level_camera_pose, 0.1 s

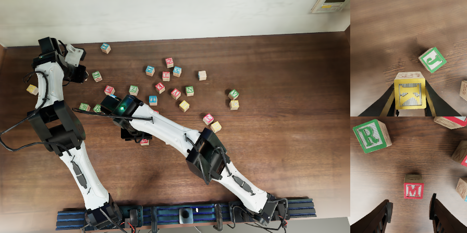R -133 835 249, 0 100 0, 100 0 8, 49. L -389 839 507, 7 91 40, 98 0 -18, 30. Camera 908, -1 93 36, 100 1 0
R467709312500600500600500508049 L403710377507591540598500482030

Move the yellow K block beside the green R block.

R468703314499600501597501523050 L407702370502591541600501492014
